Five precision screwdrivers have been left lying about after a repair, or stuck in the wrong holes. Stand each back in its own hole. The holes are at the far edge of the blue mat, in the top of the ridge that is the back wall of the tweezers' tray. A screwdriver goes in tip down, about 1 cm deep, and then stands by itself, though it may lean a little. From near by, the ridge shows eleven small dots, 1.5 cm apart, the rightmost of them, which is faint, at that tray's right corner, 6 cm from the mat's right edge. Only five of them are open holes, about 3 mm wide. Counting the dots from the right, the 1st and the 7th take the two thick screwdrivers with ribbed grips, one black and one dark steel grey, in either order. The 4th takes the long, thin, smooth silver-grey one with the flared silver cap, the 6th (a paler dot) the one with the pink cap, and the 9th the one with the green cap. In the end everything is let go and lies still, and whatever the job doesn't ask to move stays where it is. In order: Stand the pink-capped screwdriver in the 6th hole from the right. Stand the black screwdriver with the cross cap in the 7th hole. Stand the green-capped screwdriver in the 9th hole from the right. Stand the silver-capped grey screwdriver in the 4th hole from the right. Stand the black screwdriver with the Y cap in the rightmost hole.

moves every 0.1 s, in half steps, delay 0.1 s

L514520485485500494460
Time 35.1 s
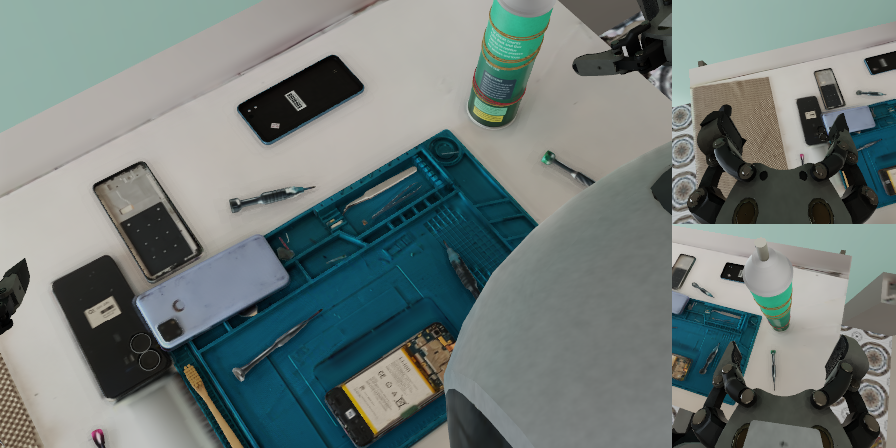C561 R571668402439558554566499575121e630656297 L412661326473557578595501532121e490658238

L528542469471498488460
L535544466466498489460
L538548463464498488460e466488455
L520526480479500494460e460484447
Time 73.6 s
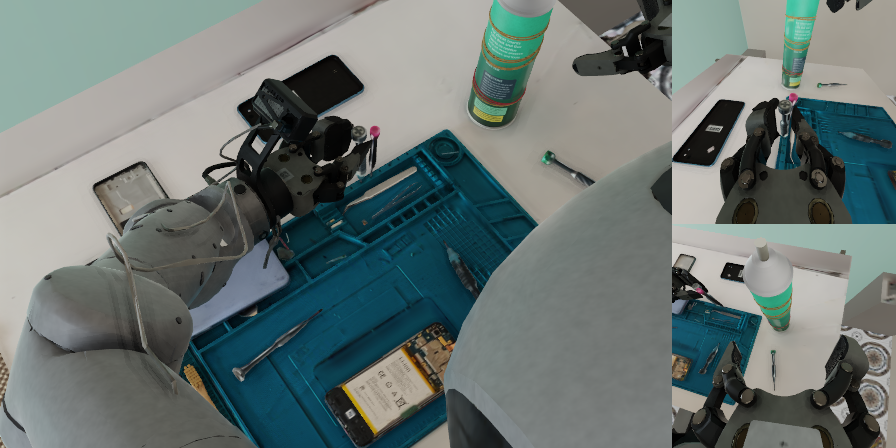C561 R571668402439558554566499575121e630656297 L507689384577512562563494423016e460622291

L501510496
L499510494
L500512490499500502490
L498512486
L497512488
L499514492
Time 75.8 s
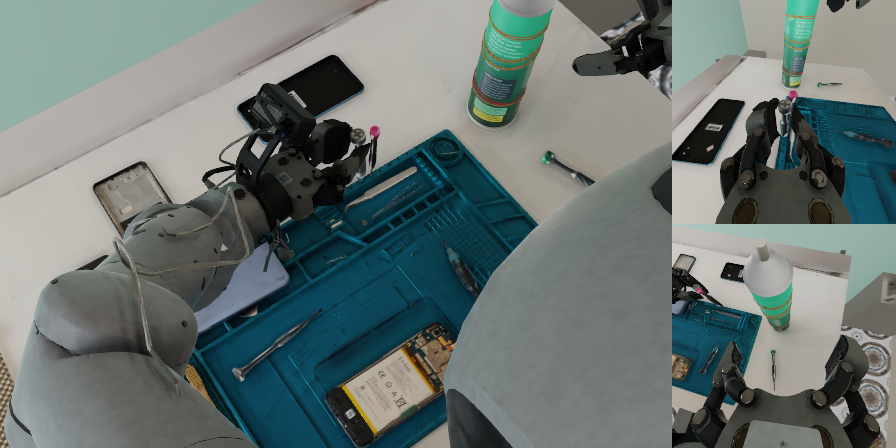C561 R571670401442562553566497575111e630656298 L507690383577512562563495423018e461624291

R490530460492492464460 L499512492
R493532460489490464470 L496498499
R498534463488490466460e550480547 L488498493
R498532466488488466473e560474560 L480498487
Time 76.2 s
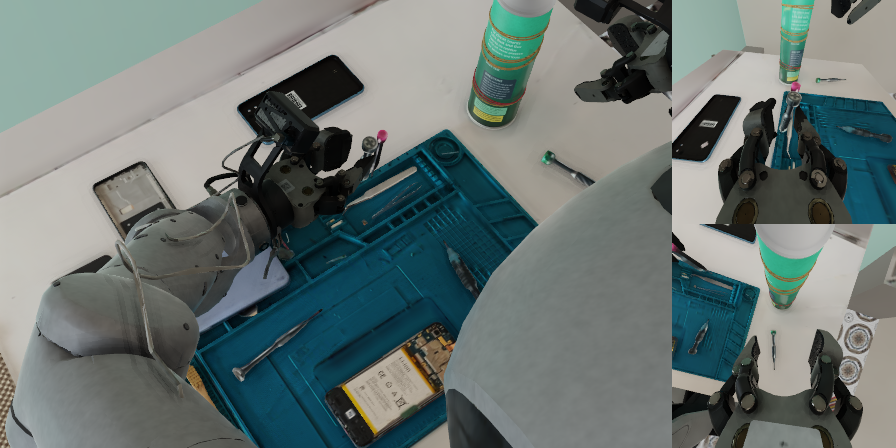C561 R571677393458579545560487579060e634654303 L507692381578513562563494422023e459623290

R505536466486486465486 L459494472499496502500
R503534470486486469500 L446488459498492503500
R500522483492490481500e535476556 L455492466498494503500
R498520489492492484500e550460570 L458488469499492502511
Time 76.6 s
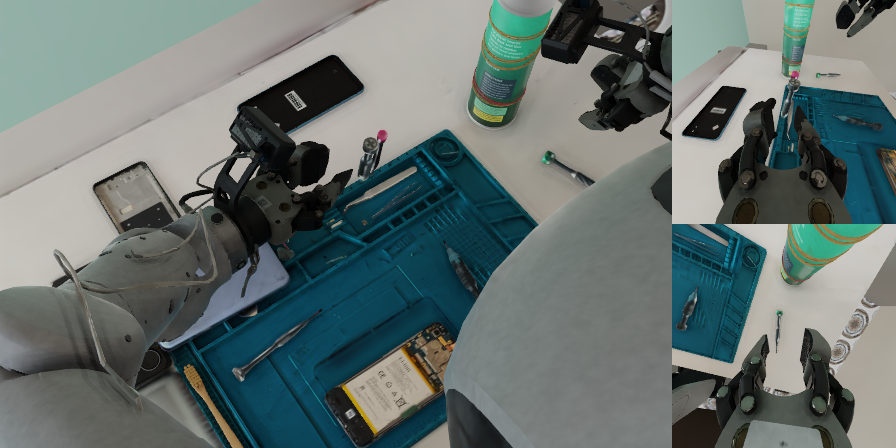C561 R572683387472590534551484585046e642650315 L499691375575515564565494425023e451618285

R506528485490490477500 L450486460499488504511
R506530485490488477500 L438486453496486505507e442468437
R504516491495492486500e535446571 L462490471498492503500e464484455
R505518496494492485500e521454568 L462486474499490502500
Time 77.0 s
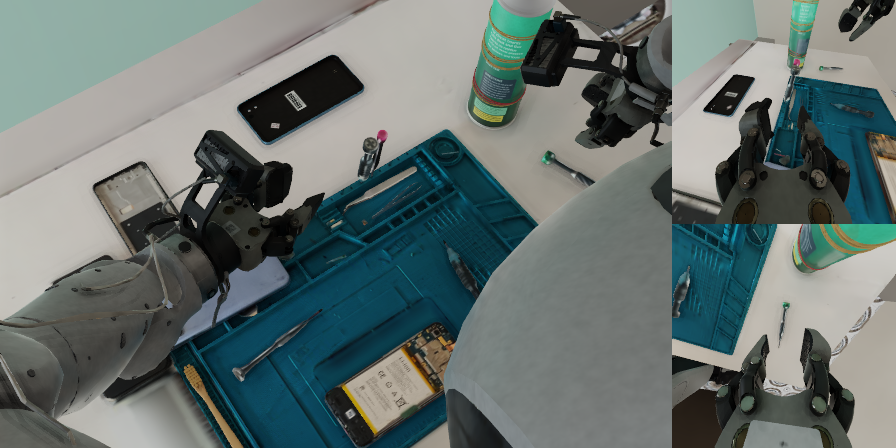C561 R572688384481595526545484588046e649642330 L490689367570519569571495430034e442613276

R507528498490488480500 L453484462498488503500
R504532501488488479500 L439486454495486506500
R502518504494494488500e501456566 L462490471498492503500
R507518510495492486500e494464558 L463488472499492502500
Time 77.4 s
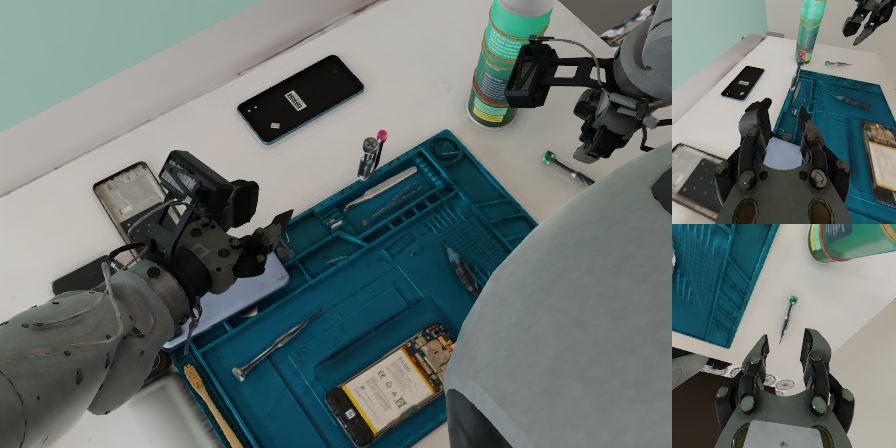C561 R572694382490598518537487592046e650634343 L481687360564523574576496435034e436608267

R507526510490488480500 L452486461498488506500
R506530512487488480500 L438486453497486508500e472476427
R502516514496494489500 L463488472498492503500e486490449
R504518511494492488500e483478540 L462488474499490502500
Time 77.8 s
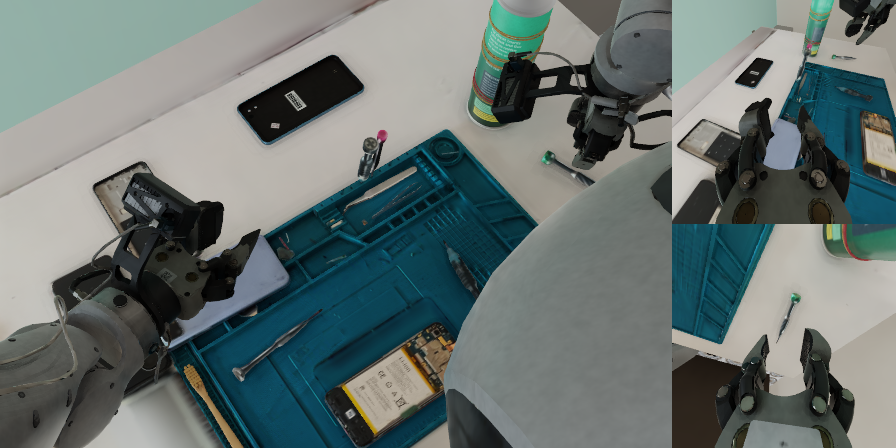C561 R574699384500599511529489595046e646629354 L472685353557527578581498441034e433603258

R506528505488488486500e474474548 L454486461498488503500
R509530514488488483500 L439486452496486505500
R505516514494492488500 L463490470498492503500
R500516507495496496500 L463490472498492503500
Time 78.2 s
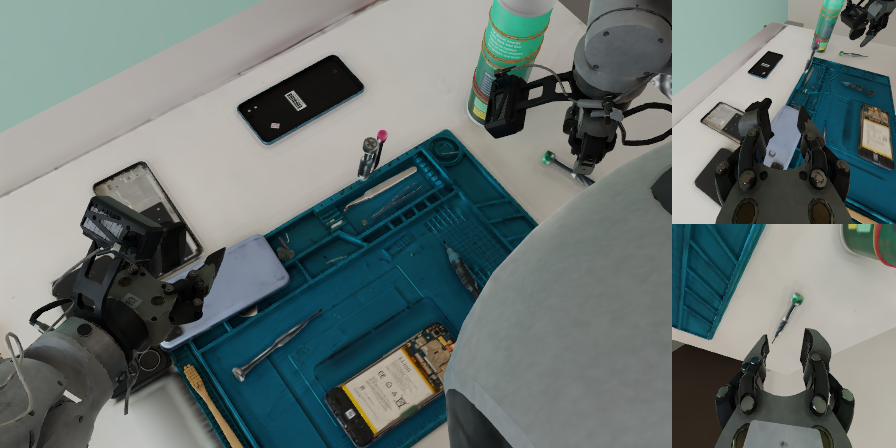C561 R575704385510599504521494598046e642626360 L464683346551530581585498447034e430599248

R503526502492494497500e489490514 L453486462496488505500
R508534503491494496500e487490518 L439486452494486505500e498482426
R508520506495498496500 L463490470498492503500e501492448
R502506504 L462486474499490502500
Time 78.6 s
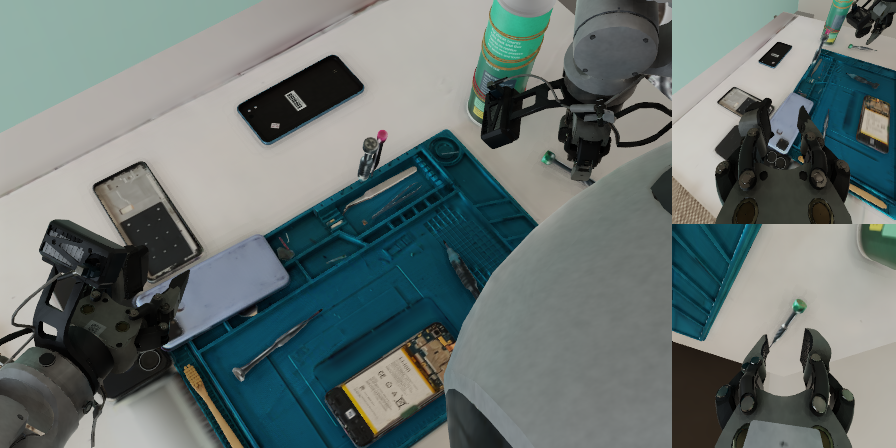C561 R576709385512599499518499598046e640625363 L455681339544534583589499454034e430596238

L454486461496488502500
Re499482512 L439484454496486505500
Re499478514 L462490471498492503500
R505498506 L465490474498492503500
